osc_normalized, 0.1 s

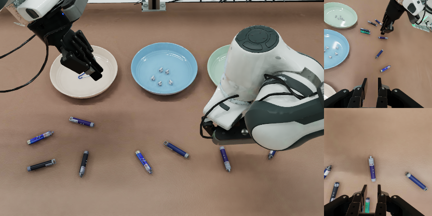R 427 -173 68, 1 0 -100, -5 100 0, 25. L 520 137 213, -27 -58 -77, -94 0 34, 25. Camera -8 -2 854, 55 -1 -83, -1 -100 1

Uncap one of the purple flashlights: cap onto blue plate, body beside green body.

[-0.001, -0.001, -0.014, -0.005, 0.003, 0.048, 0.43, 0.000, 0.000, 0.000, 0.000, 0.000, 0.000, 0.43]
